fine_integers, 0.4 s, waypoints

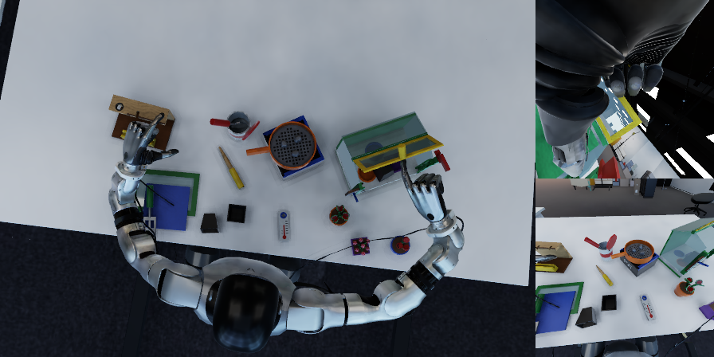R 354 -332 203, 95 -2 -32, -22 -78 -58, 92, tips -23 -40 134, -25 -154 124, 0 -81 80, 14 -82 76, 29 -85 72. L 335 255 152, 61 -78 -18, 57 27 77, 88, tips -18 36 135, -21 148 127, -1 80 80, 14 84 74, 31 84 74. Camera 85 -33 1461, 14 3 -99, 20 -98 0
35437,-33244,20289,-21598,7736,-15560,9200,-2298,-4024,13358,-2491,-15409,12434,-11,-8091,8019,1423,-8211,7577,2904,-8465,7237,33452,25507,15214,13784,10791,-8,8800,-1760,3640,13480,-2089,14813,12668,-50,8035,7954,1428,8358,7412,3071,8421,7445

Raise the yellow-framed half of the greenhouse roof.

38462,-31275,20741,-20916,8179,-14739,9200,-2297,-4023,13358,-2491,-15409,12434,-11,-8091,8019,1423,-8211,7577,2904,-8465,7237,33444,25506,15222,13779,10808,-7,8800,-1760,3640,13480,-2090,14814,12668,-50,8035,7954,1428,8358,7413,3071,8421,7445
